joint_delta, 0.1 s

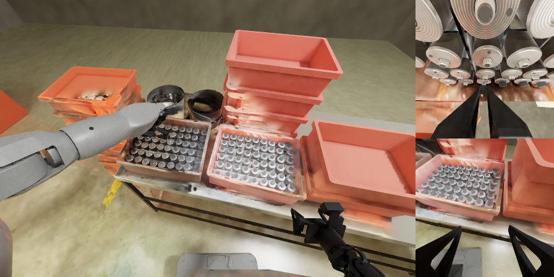R joints 57 -29 -5 146 -34 -29 -26, 282 -276 166, 80 -3 -60, -3 -100 1, 89. L joints 69 45 -94 -75 -40 31 84, 668 386 110, 10 57 -82, -99 17 0, 14. Torso joints -275. Base. Camera 159 60 743, 60 0 -80, 0 -100 0

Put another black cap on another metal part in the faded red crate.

L492502513504497493497493 B500500500
